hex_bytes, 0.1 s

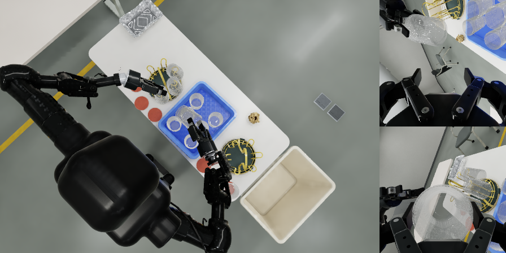R 21 1043 168, -38 21 90, 49 87 0, 80. L -106 1015 287, 88 41 -22, -27 83 49, 78. Camera 1388, 0 99 13, 100 0 0

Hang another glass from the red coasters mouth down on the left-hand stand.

8237AB84788385D88C50B7F97A77F188B7CA77D1BA
